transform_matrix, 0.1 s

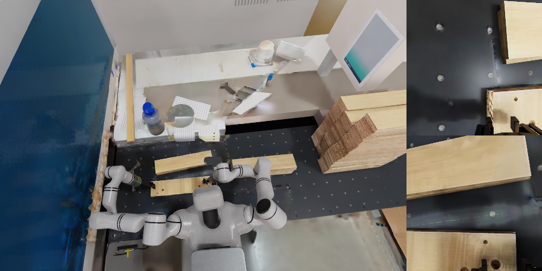R 254 -18 42, 14 19 -97, 1 -98 -19, 51. L 260 335 42, -1 -29 -96, -1 -96 29, 32. Camera -109 29 1288, 49 -3 -87, -11 -99 -2
right matrix: 0.990 0.010 0.138 0.254 -0.016 -0.982 0.188 -0.018 0.137 -0.188 -0.972 0.042; gripper: 0.051
left matrix: 1.000 -0.012 -0.009 0.260 -0.014 -0.956 -0.293 0.335 -0.005 0.293 -0.956 0.042; gripper: 0.032

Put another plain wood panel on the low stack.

right matrix: 0.990 0.011 0.142 0.260 -0.016 -0.982 0.188 -0.017 0.141 -0.188 -0.972 0.057; gripper: 0.050
left matrix: 1.000 -0.010 -0.007 0.265 -0.012 -0.957 -0.289 0.334 -0.004 0.289 -0.957 0.057; gripper: 0.031
